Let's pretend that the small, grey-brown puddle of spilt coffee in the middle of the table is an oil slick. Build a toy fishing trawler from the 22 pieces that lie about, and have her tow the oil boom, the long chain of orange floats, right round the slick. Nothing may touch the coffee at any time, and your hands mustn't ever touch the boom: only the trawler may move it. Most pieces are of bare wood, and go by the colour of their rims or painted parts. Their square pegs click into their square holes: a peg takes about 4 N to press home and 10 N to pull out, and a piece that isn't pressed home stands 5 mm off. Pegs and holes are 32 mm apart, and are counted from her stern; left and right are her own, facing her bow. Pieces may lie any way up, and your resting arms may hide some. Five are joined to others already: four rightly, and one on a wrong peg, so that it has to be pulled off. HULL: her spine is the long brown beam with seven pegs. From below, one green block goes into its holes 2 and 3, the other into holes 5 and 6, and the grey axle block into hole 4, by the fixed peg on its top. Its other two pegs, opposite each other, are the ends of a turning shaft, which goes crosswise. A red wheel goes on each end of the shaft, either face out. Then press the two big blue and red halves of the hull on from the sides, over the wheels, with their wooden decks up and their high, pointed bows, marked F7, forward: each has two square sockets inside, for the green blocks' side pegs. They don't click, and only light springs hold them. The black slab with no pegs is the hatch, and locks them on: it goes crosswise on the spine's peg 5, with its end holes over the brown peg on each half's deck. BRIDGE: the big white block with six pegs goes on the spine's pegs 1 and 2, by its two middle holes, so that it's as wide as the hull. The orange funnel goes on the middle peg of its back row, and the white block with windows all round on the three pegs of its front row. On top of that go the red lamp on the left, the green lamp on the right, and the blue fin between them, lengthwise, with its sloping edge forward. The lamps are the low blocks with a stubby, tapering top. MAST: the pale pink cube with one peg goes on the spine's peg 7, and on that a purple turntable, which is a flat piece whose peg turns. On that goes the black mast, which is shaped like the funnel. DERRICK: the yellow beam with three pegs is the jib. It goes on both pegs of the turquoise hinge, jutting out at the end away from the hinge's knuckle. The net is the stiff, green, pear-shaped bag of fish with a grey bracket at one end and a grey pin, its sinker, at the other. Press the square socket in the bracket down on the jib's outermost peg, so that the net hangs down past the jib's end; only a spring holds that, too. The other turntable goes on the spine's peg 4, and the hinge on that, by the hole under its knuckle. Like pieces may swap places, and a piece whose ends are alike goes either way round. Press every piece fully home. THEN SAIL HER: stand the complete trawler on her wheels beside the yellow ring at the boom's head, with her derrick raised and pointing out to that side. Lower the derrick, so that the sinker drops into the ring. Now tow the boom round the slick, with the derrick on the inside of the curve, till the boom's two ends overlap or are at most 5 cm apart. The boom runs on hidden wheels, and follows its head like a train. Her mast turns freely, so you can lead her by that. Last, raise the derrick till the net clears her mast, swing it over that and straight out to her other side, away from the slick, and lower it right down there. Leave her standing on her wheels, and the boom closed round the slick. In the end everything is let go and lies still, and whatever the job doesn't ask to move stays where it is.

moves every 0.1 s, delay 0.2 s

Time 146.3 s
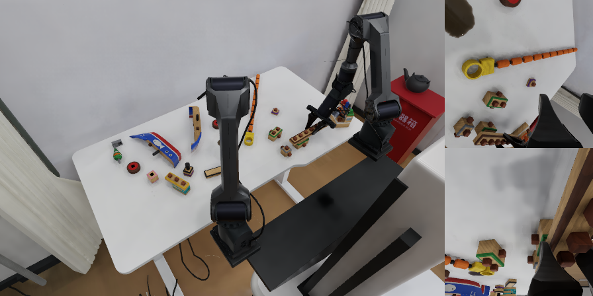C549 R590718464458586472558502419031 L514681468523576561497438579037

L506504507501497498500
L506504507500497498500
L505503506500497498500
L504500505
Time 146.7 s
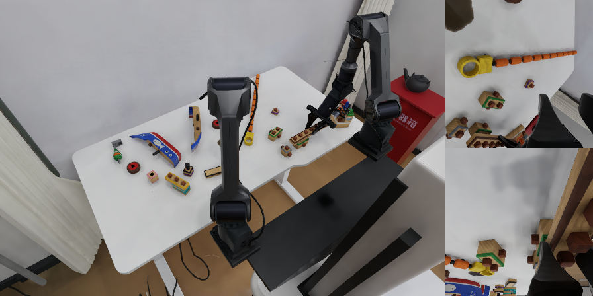C549 R590718464458586472558502419031 L516683469522576561492439579037

L503499503
L502498502
L502498502
L502498502
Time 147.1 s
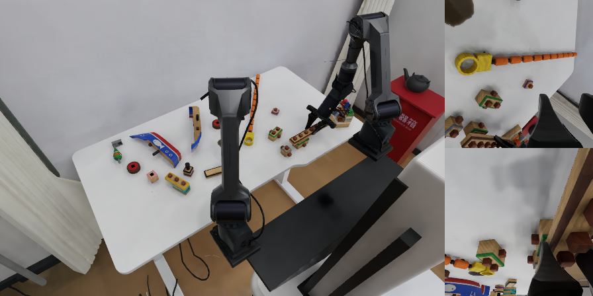C549 R590718464458586472558502419031 L516684470522576561488440579037

L502498502
L501498502
hold
hold
hold
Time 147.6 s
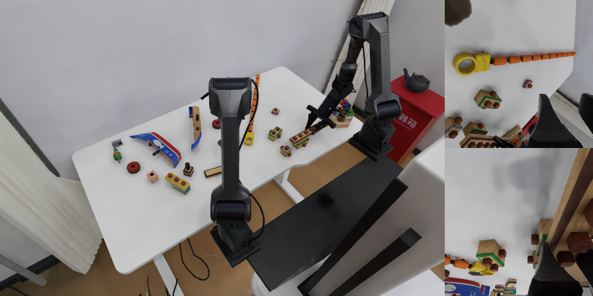C549 R590718464458586472558502419031 L517684471522575562489439578037

hold
R500501499
R500502498
hold
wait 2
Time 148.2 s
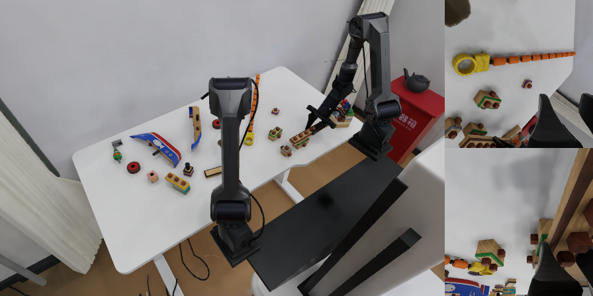C549 R590718463458586472559502419031 L517684471522575562489439578037

hold
hold
hold
hold
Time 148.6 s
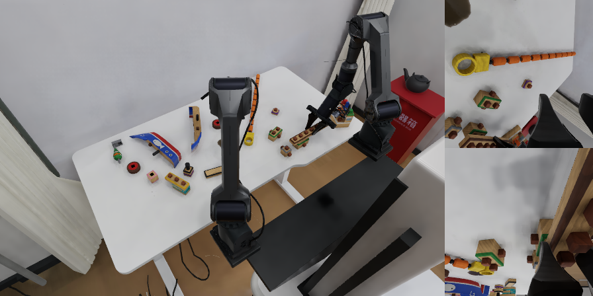C549 R590718463458586472558502419031 L517684471522575562489439578037

hold
hold
R501500501
R501500502
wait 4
R500502501
R500503501
R500504502
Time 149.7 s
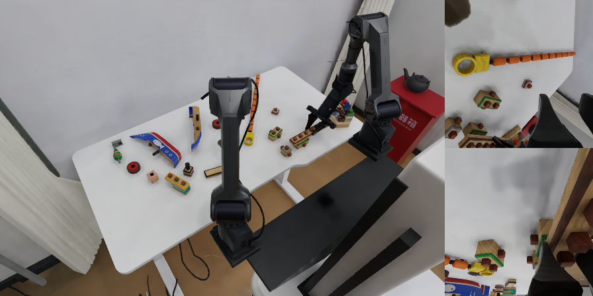C549 R590719463458586472558502419031 L517684471522575562489439578037

R500505503
R500504503
R500504502
R501504502
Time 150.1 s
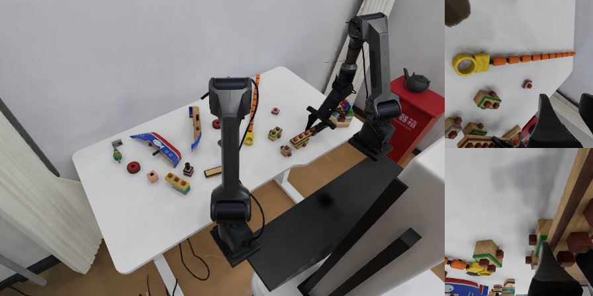C549 R590719463458586471559501419031 L517684471522575562489439578037

R501504503
R502504503
R502504503
R502503503
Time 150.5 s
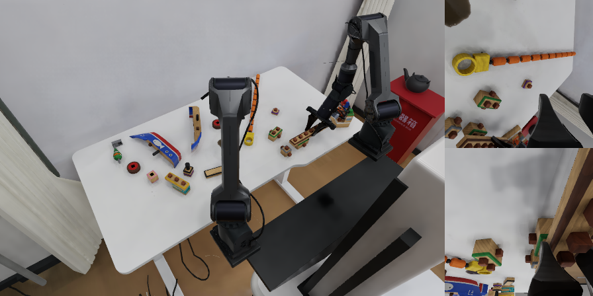C549 R590719462457585470559502419031 L517684471522575562489439578037

R502503502
R502503502
R503503502
R503503503
R503503503
R502503502
R503503503
R503503503
R503503504500502498490
R504503504
R503503504
R503503504
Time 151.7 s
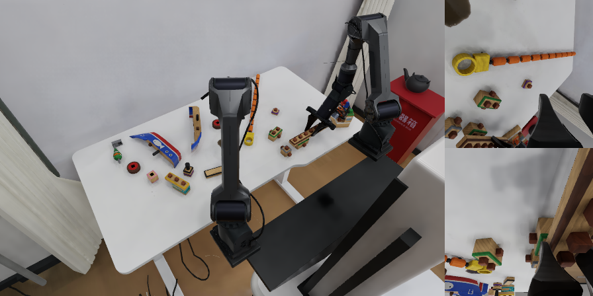C549 R589719462457585470559502419031 L517684471522575562489439578037

R503503504
R503502504
R503502504
R503503504
R503503504
R503502504
R503502504
R503503504
R503503504
R503502504
R503502504
R503503504
R504503505
R504502506
R504502506
R504503506
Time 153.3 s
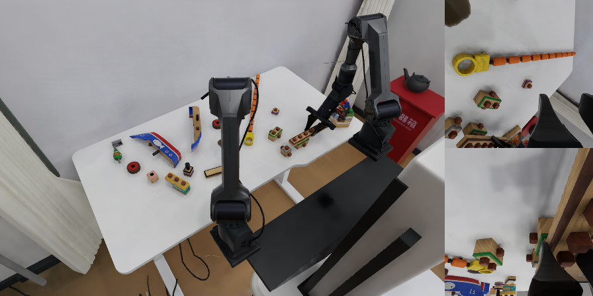C549 R589719462456585470558501419031 L517684471522575562489439578037

R505503506
R504502506
R504502506
R504502506
R504502505
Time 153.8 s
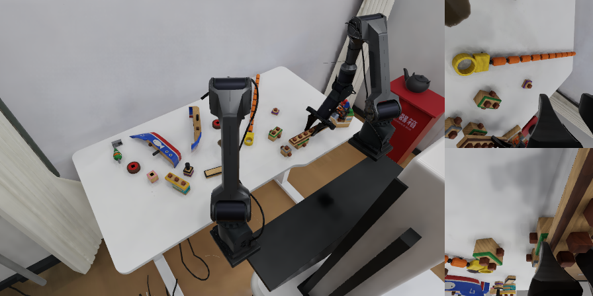C549 R589719462456585470558501419031 L517684471522575562489439578037

R504502505
R504502505
R504502504
R504502504
R503502503
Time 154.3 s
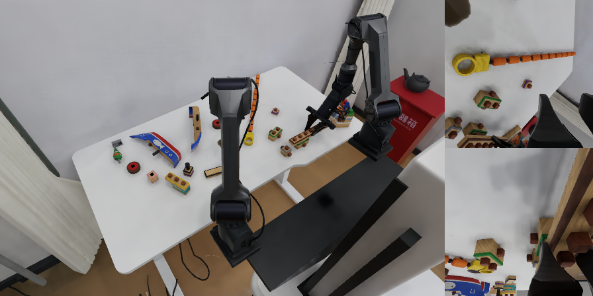C549 R589719463456585470558501419031 L517684471522575562489439578037

R503502503
R503502503
R503502503
R503502503
R503502503
R503502503
R503502503
R503502503
R504502503
R504502504
R504502504
R505502504
R504502504
R504502503
R504502502
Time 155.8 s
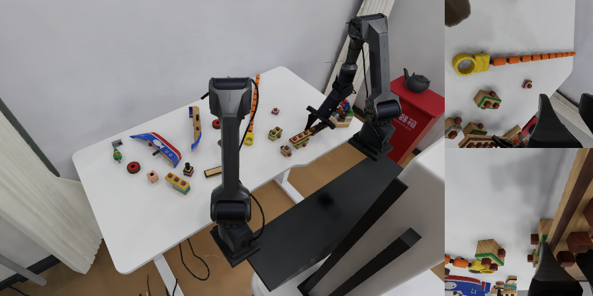C549 R590719463456585470558501418031 L517684471522575562489439578037

hold
R498497498
R497497498
R497497498
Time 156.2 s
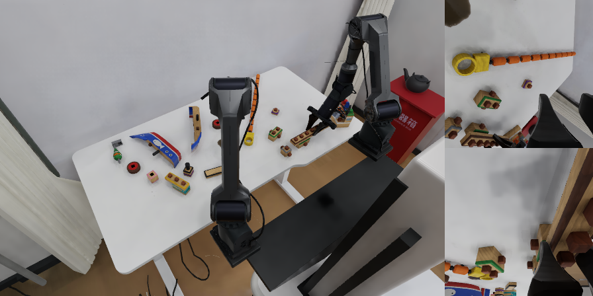C549 R592721465459586471558501419031 L517684471522575562489439578037

R498498498
R498498499
R498498500
R498498500
R498498500
R499498500
R500502500501500500490
R501505500502501499490
R502505501
R505507501502500497490
R508508501501500495490
R510510501501501493490
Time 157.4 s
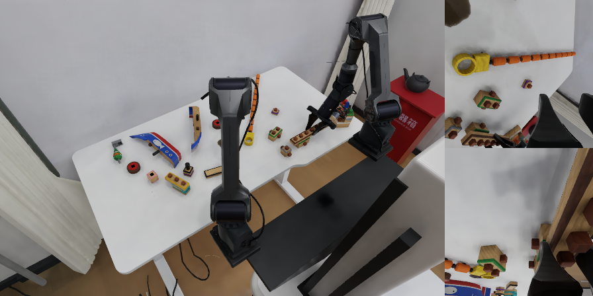C549 R591720465458587473558503419031 L517684471522575562489439578037

R509509501501501494490
R509509500501501494490
R509509500500500494490
R509508500500501494490
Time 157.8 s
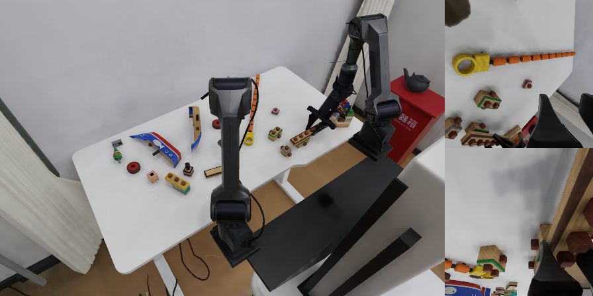C549 R591721465458587473558503419031 L517684471522575562489439578037

R509508500500501494490
R509508499500500494490
R508508500500500495490
R508507500500500495490
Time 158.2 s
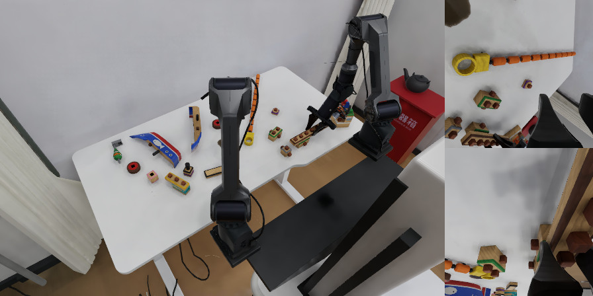C549 R591721465458587473558503418031 L517684471522575562489439578037

R508507500501500495490
R508506500501499495490
R508506500501499496490
R508506500501500496490
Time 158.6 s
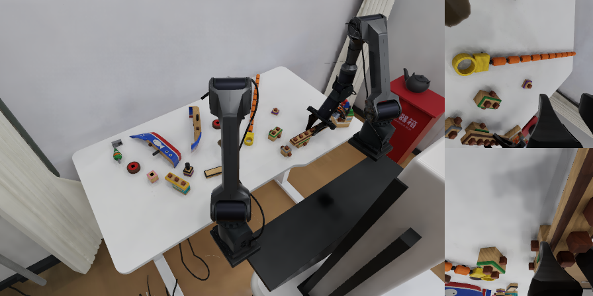C549 R591721465459587473557502418031 L517684471522575562489439578037

R508506500501499496490
R507506501501499496490
R507505502501500496490
R508505501501500496490
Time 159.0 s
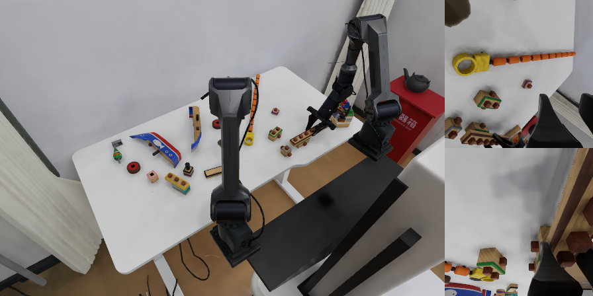C549 R591721465459587473557502418031 L517684471522575562489439578037

R508505500500500496490
R507505501501500496490
R507505501501500496490
R507505501501499496490
R507505502501499496490
R506504502501499497490
R506504501501499497490
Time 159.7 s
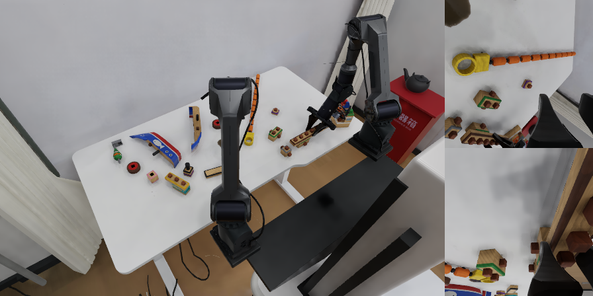C549 R592722465459587474557502418031 L517684471522575562489439578037

R506504500500499497490
R506504500500499497490
R506504500501499497490
R506504500501499497490
R506504500501499497490
R506504500501498497490
R506504501501498497490
R506504501501498497490
R506495500501498497490
R506486500501499497490
R501478498502491499490
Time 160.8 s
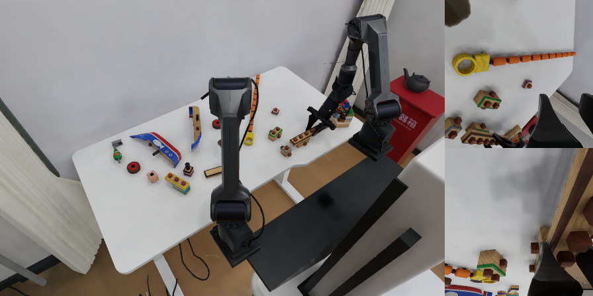C549 R592722465459588474556501417031 L517684471522575562489439578037

R491471492501484503490
R483475484499477507490
R479481479498474508490
R477486477497472509490
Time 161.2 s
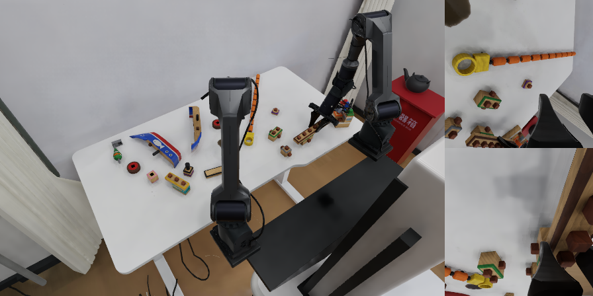C549 R595718467468591476563501422031 L517684471522575562489439578037

R477487478497472509490
R479488478497472509490
R481488477496472509490
R483488477496471508490
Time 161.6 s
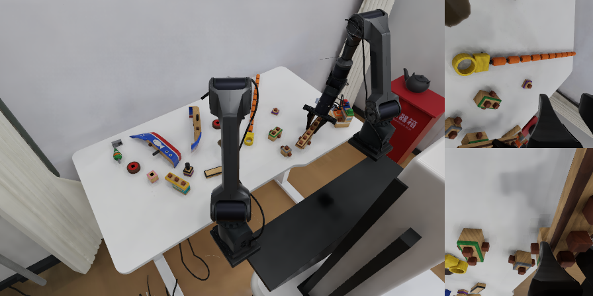C549 R591716463472591469579504439031 L517684471522575562489439578037

R485488476496471508490
R487489475495471507490
R489489475495471506490
R490489475494470505490
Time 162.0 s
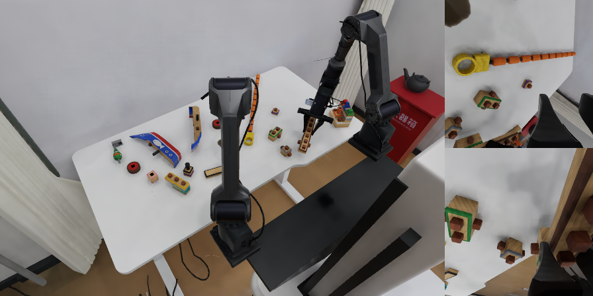C549 R587716459479590463594508467031 L517684471522575562489439578037

R492489475494470505490
R494490475494470504490
R497490475494470503490
R498490476494470503490
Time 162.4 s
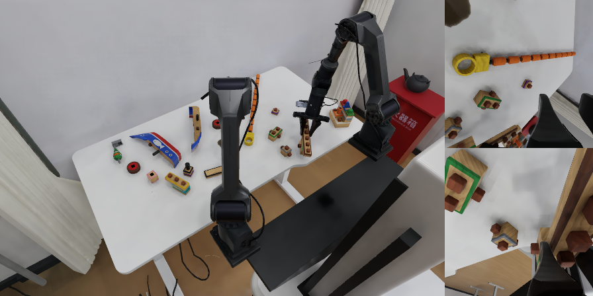C549 R584715456486590459599512492031 L517684471522575562489439578037

R500491476493471502490
R501491477493471501490
R502491478494470500490
R503491480494470500490
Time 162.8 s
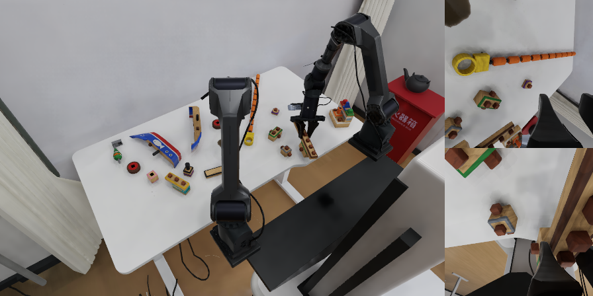C549 R582715452497590457596515524031 L517684471522575562489439578037

R504491481494470499490
R505491482494470498490
R506491483495470498490
R506490485495471497490
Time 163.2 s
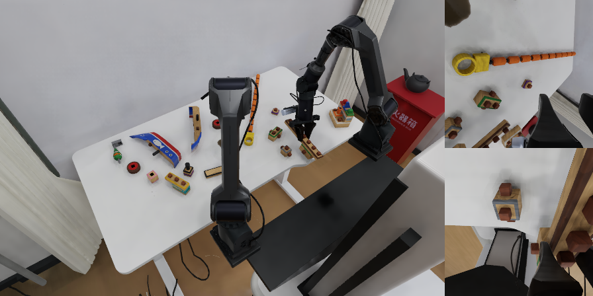C549 R580714449508590458585516550031 L517684471522575562489439578037

R507491486496471497490
R507491488496471496490
R507491489496470495490
R507490490497470495490
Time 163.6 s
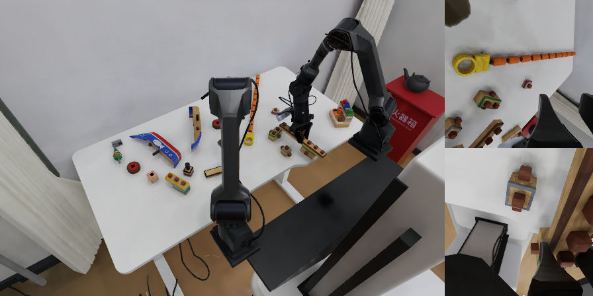C549 R579714447519591463567516573031 L517684471522575562489439578037

R507490492498470494490
R507490493498471494490
R506490495499471494490
R506489496499471493490
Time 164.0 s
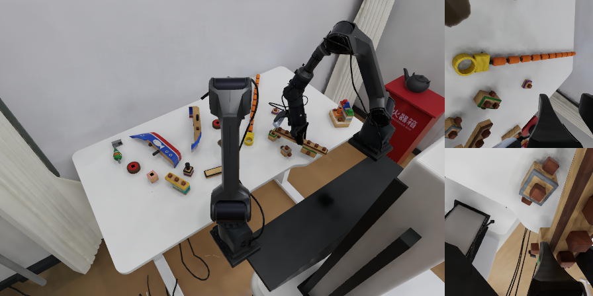C549 R578714446527592471546514588031 L517684471522575562489439578037

R505489498500471493490
R504489499501471492490
R503489500502472492490
R502488500503472492490
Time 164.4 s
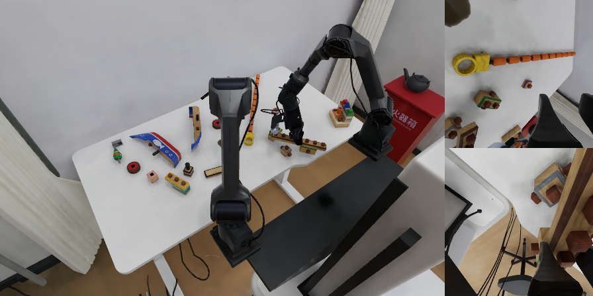C549 R575713446535592483515512598031 L517684471522575562489439578037

R501487501503472492490
R499487502504472492490
R498487503505472492490
R496487504506472493490
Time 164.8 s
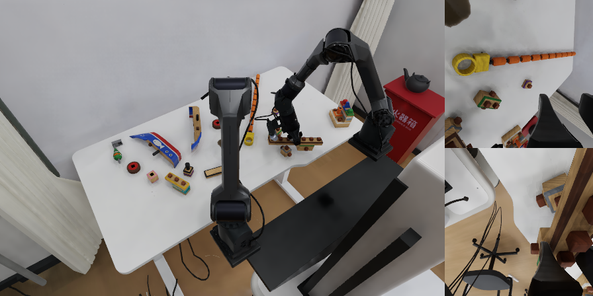C549 R572712446538592496491508599031 L517684471522575562489439578037

R494487504507472493490
R495495504507476493490
R498502504506481492490
R501505505505486493490
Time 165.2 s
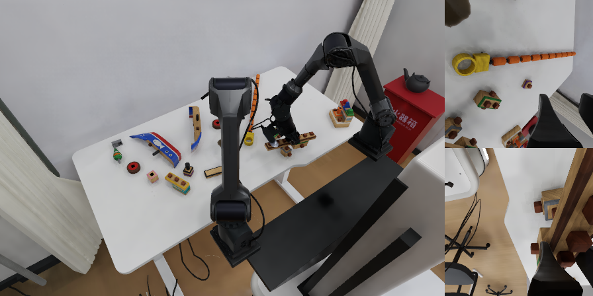C549 R566711445537592514460503591031 L517684471522575562489439578037

R503502505505490494490
R503501505504493495490
R503503505503495496490
R504505506502497496490
